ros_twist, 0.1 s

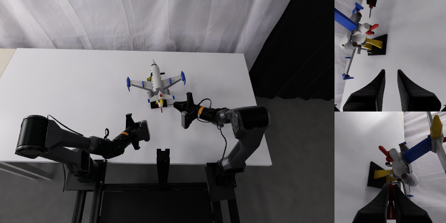R 296 -85 127, 49 80 -35, 48 9 87, 9. L 186 82 116, 72 -33 -60, -68 -21 -70, 20. Camera -191 -29 918, 49 -1 -87, 2 -100 2

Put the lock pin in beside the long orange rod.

right_twist: {linear: {x: -0.006, y: 0.029, z: 0.000}, angular: {x: 0.00, y: 0.00, z: 0.00}}
right_gripper: {position: 0.000}
left_twist: {linear: {x: 0.000, y: 0.000, z: 0.000}, angular: {x: 0.00, y: 0.00, z: 0.00}}
left_gripper: {position: 0.021}
